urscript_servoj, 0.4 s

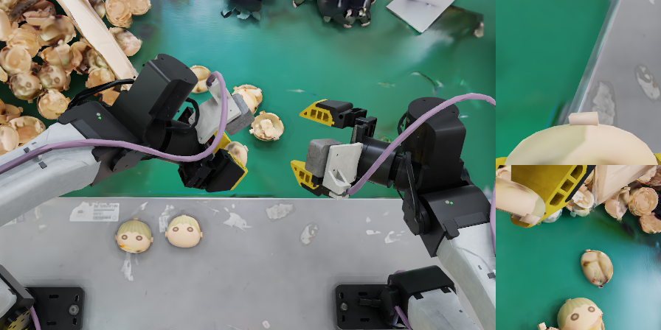R joints 11 51 27 -11 -47 -67, 227 -131 170, 40 83 -39, 80 -11 59, 69. L joints -43 89 56 -19 35 1, 211 -31 126, -3 -75 -66, -83 -35 44, 49. Camera -7 -8 849, 28 -6 -96, -1 -100 6
servoj([0.1988, 0.8963, 0.4750, -0.1922, -0.8222, -1.1671]) # right
rq_move(68) # right
servoj([-0.7565, 1.5591, 0.9705, -0.3329, 0.6069, 0.0241]) # left
rq_move(124) # left

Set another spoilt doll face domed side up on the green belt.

servoj([0.2768, 0.9848, 0.6175, -0.3921, -0.5382, -0.9457]) # right
rq_move(65) # right
servoj([-0.7759, 1.7009, 1.1134, -0.6977, 0.3541, 0.2367]) # left
rq_move(151) # left
